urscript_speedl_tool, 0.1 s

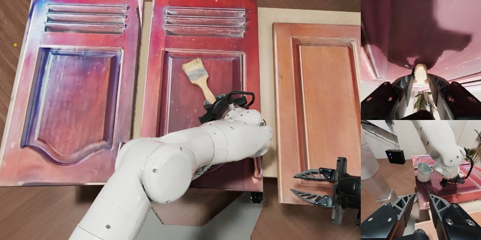R 282 791 82, -83 53 19, 22 0 98, 27. L 96 957 363, -31 73 62, -89 1 -46, 27. Camera 1001, 0 96 29, 100 0 0

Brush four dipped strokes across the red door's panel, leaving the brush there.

speedl(in_tool([0.000, 0.000, 0.000, 0.00, 0.00, 0.00]), a=5) # right
rq_move(168) # right
speedl(in_tool([0.003, 0.000, 0.002, 0.00, 0.00, 0.00]), a=5) # left
rq_move(114) # left
